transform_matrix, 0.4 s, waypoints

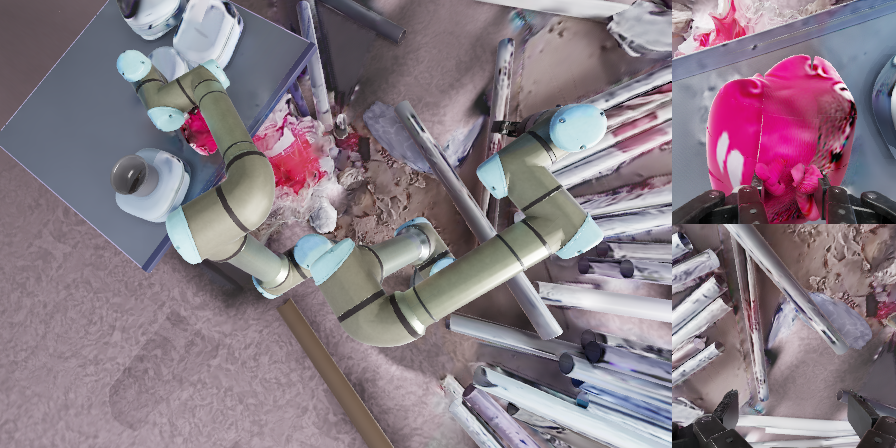R 371 -282 888, 48 -3 -88, 4 100 -2, 88. L 363 724 733, 11 14 -98, -75 67 1, 41. Camera -109 6 1667, 20 15 -97, 20 -97 -11
right matrix: -0.879 0.039 0.476 0.371 0.026 0.999 -0.033 -0.282 -0.477 -0.016 -0.879 0.888; gripper: 0.088
left matrix: -0.657 -0.745 0.112 0.363 -0.732 0.667 0.139 0.724 -0.178 0.009 -0.984 0.733; gripper: 0.041

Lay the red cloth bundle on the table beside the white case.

left matrix: -0.562 -0.822 0.096 0.322 -0.809 0.570 0.144 0.732 -0.173 0.003 -0.985 0.726; gripper: 0.001
